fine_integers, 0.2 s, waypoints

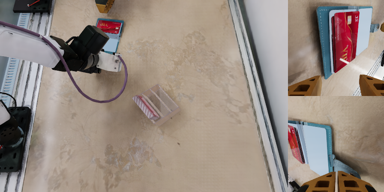R 243 -19 32, 15 63 -76, -19 -74 -65, 0. L 253 177 47, -16 -70 -70, -15 -68 72, 40. Camera 382 -537 753, 2 44 -90, 100 -3 1
24280,-1870,3187,-24184,2990,-970,0,25343,17702,4694,23300,-2499,-1128,4049

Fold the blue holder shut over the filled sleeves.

24753,-841,2499,-24133,2834,-1021,0,25390,17497,3235,23310,-2496,-1171,4000
